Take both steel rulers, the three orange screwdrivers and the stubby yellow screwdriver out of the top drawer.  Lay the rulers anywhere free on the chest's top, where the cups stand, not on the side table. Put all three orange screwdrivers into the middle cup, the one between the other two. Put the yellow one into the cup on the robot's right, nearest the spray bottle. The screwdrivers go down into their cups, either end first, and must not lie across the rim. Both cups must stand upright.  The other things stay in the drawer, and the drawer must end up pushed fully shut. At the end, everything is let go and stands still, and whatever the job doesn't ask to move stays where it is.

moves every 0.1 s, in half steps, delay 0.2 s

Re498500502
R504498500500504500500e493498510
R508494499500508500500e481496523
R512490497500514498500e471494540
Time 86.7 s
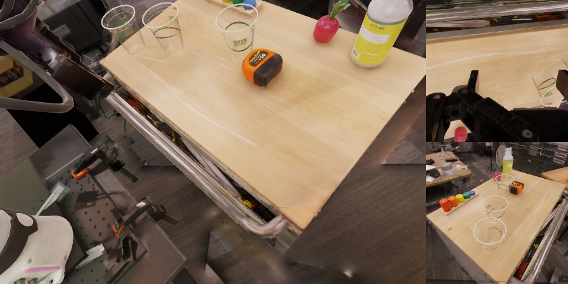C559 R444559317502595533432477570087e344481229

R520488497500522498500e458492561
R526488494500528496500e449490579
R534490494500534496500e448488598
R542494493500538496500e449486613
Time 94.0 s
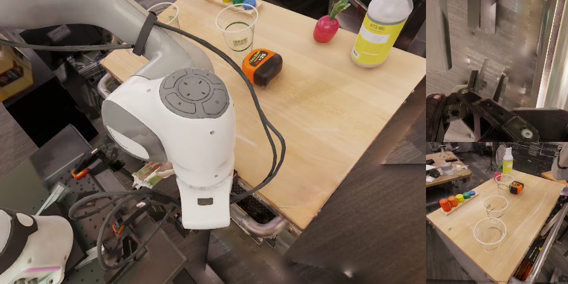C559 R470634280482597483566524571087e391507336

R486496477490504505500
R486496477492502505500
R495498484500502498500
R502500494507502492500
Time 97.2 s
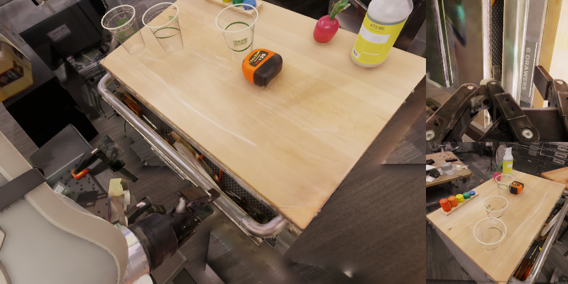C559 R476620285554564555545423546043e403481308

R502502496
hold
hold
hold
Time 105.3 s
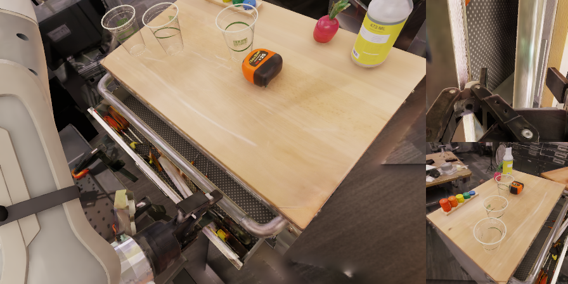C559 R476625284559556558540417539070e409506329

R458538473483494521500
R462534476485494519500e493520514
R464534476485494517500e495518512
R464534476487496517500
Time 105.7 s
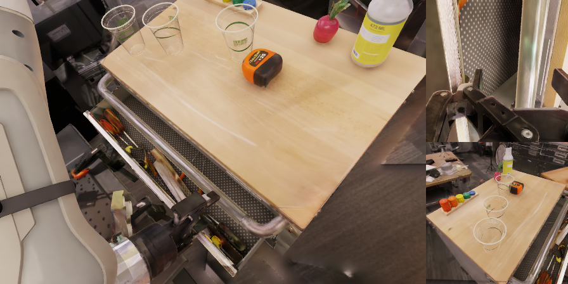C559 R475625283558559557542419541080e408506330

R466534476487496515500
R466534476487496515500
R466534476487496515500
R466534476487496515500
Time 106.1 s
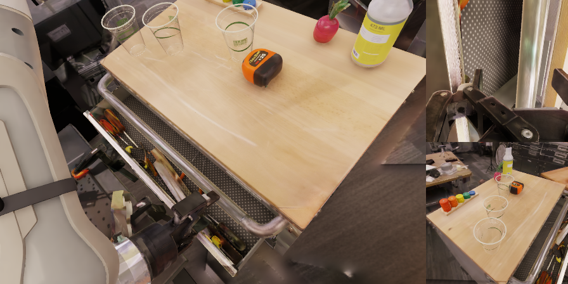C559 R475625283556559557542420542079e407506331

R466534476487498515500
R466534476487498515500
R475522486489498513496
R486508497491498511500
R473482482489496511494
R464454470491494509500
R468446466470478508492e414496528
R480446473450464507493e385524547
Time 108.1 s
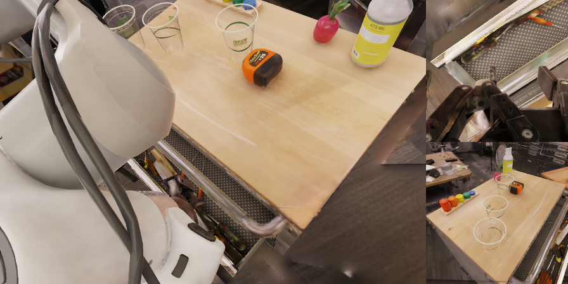C559 R473614276510597523472481594050e384521343

R532494506457406513495
R532498504455406513500e487558515
R524500504465430510500e487544511
R518502505476454508500
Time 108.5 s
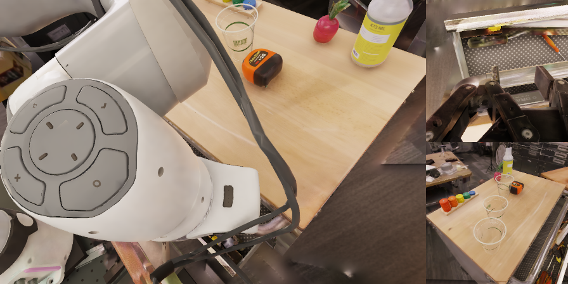C559 R477612276499600504430496572043e384526345

R512500503486474505500
R510498499492484503500
R510498499494488500500
R510498501494490500500
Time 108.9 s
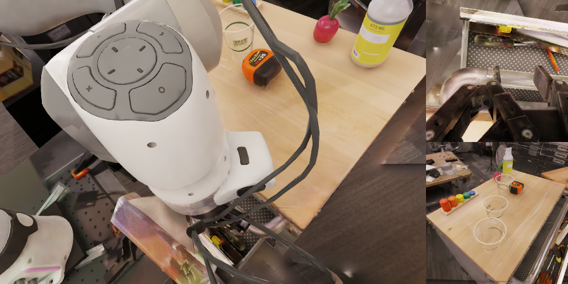C559 R478612277496600496420499560043e383529346

R508498501494492500500
R506500502494496502500
hold
hold
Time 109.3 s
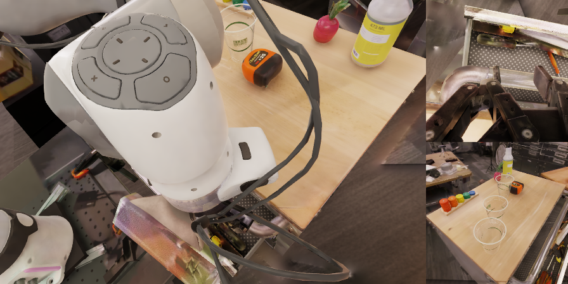C559 R479612277496600494418500557043e383530346

hold
hold
hold
hold
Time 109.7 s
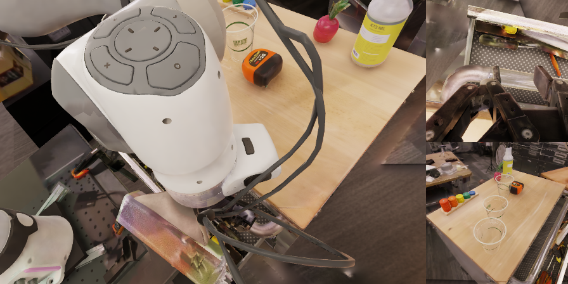C559 R480612277496600492417501556043e383531346

hold
hold
hold
hold
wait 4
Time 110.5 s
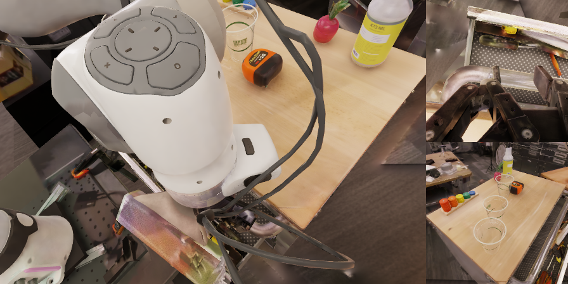C559 R480612277496600492418501557043e383531346

hold
hold
R493522490502512500500
R485546481500524500500
R480568475498530502500
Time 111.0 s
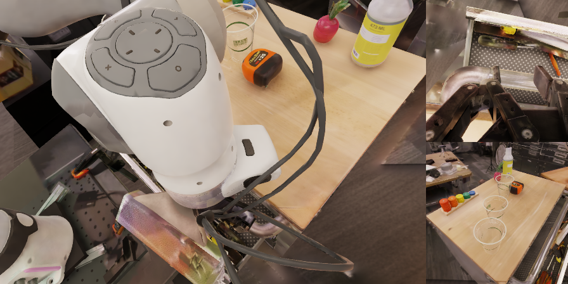C559 R479612277495600492418501557043e384532346

R482576473498530500500e520510499
R492558476496522498500e516504499
R501550482494512496500
R505544490494506496500
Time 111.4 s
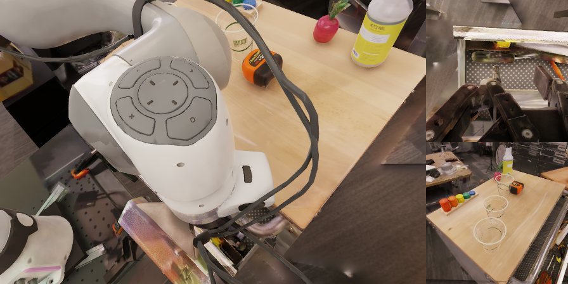C559 R475621274490599493427498568043e386533346

R508542495494502496500
R512532497496500496500
R516530495496500496500e510498497
R518526495496500496500e512496497
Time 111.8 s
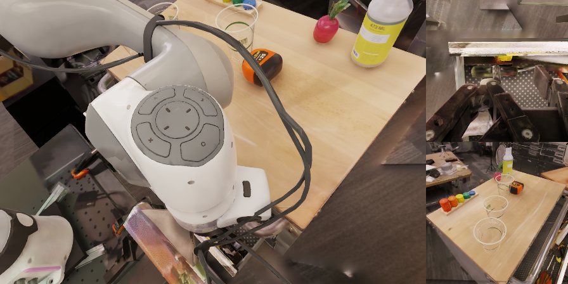C559 R473627272488599491429498571043e387534346

R518528495496500496500
R516528497
R514526499496500496500
R514526499
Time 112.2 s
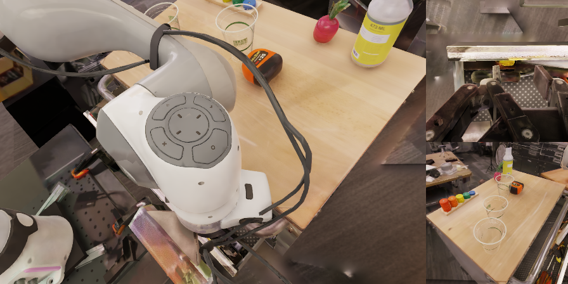C559 R473630271486598489429498571043e388535346

R516522499496500494500
R516516499498500494500
R518512499498500494500e506490498
R518510497498500494500e506490498
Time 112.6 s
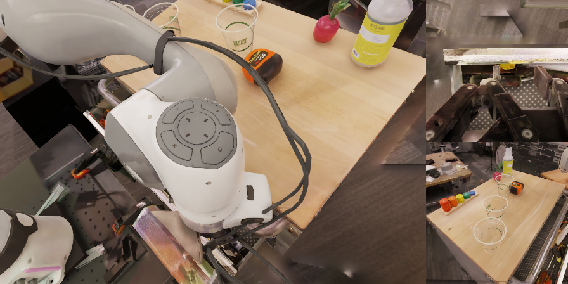C559 R473632271485598488429498571043e389536346

R518508499500500494500
R514508499500500494500
R512506503
R508504505
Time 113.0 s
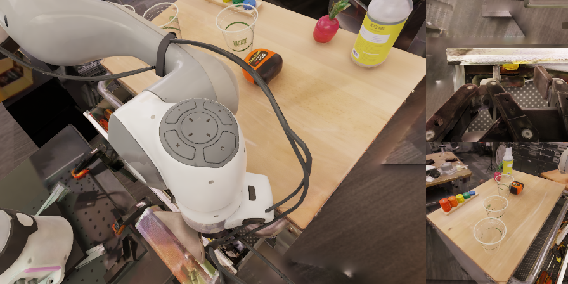C559 R474633270486598487429499571043e389536346

R504502506
hold
hold
hold
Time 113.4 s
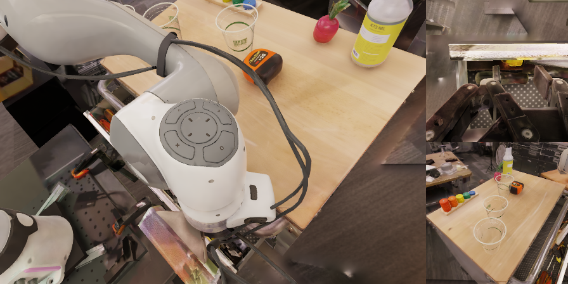C559 R475634271488598487429501571043e390535346

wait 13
R496506496
R496512494
R493518492
R495520490
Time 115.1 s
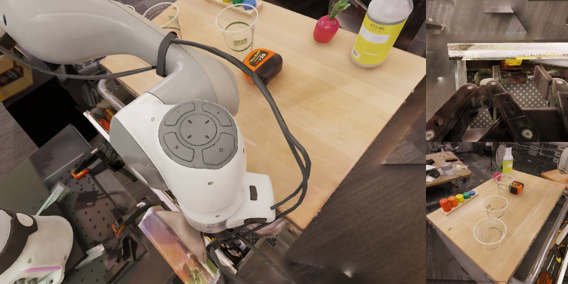C559 R475634271488598488430500571043e390534346

R497516492
R499514490
R501512490
R501514490
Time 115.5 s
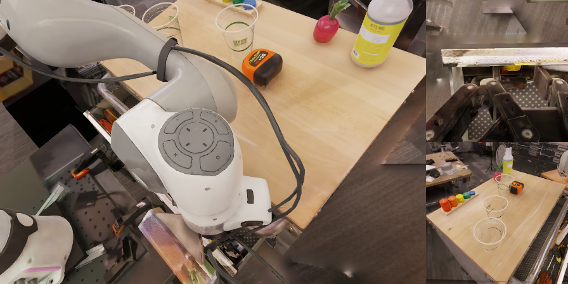C559 R473637271487598488430500572043e390535346

R501516490
R501512490e508504499
R503508490e506502500
R503504492
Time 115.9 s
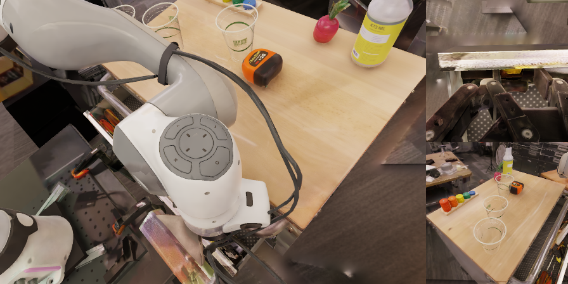C559 R473638270487598488431500572043e390535346

R504502494
R504502496
R504502496
R504502496
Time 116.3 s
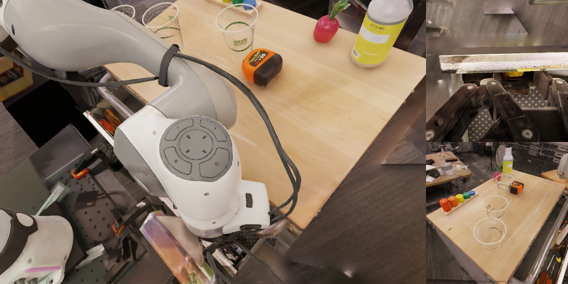C559 R473639270488598487431501572043e391535346

R504502498
hold
hold
hold
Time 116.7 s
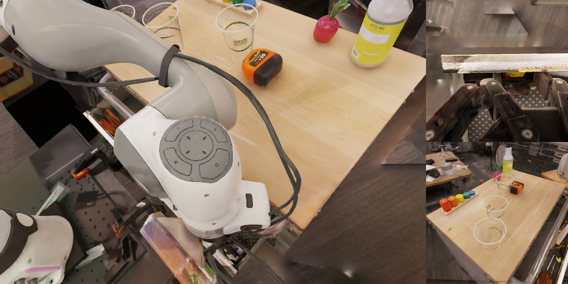C559 R473639270488598487430501571043e391535346

hold
hold
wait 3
R500502502500500500460
R498502502500500500460
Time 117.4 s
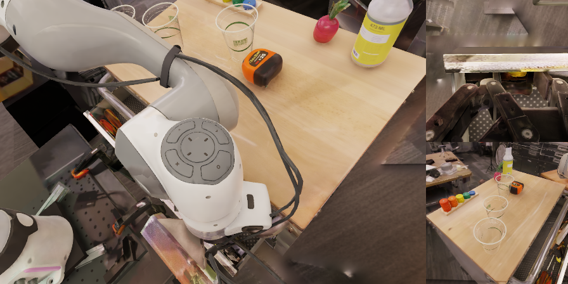C559 R474639269488598487429500571043e391535345

R498502500500500500460
R496502500500500500470
R496502500500500500474
R496502500500500500474
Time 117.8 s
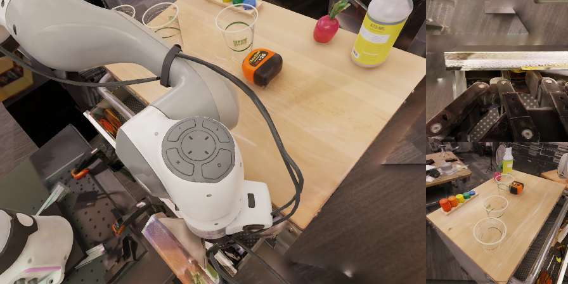C559 R474639269488598487429501571025e391535345

R496502500500500500474
R496502500
R496502500
R496502500
R496502500
R496502500
R496502500
R496502500
R496502500
R496502500
R496502500
R496502500
R496502500
R500500504508490495490
R505496510515478489490
R509494515523470484490
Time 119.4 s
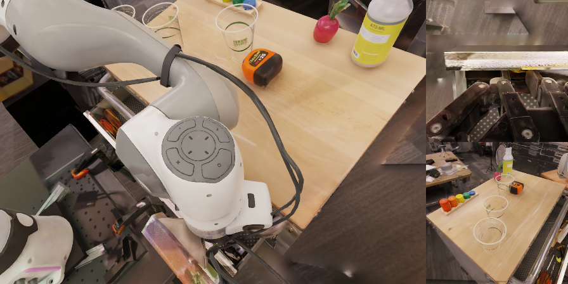C559 R474639269488598487429501570025e391535345

R509492519527468482490
R510488523529466482490
R512486527531466480490
R510482529535468480490
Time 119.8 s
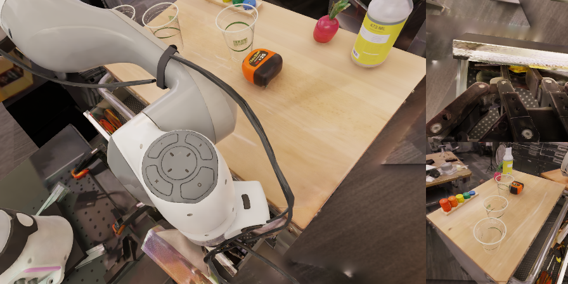C559 R476638270496600494419500559025e392534345

R508478532537468482490
R502470530539470483490
R496462532541470485490
R492446527528466492490
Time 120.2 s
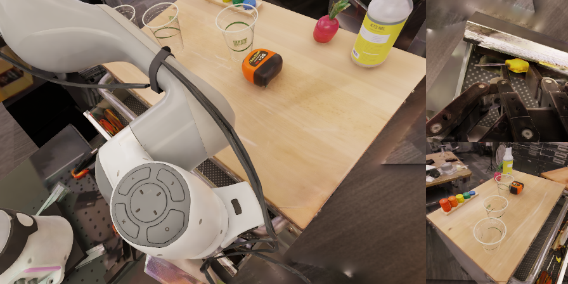C559 R479638272506600507410502543025e395529344

R491434523512462499490
R491422513492464505490
R490416505477466512490
R495392514475462510490
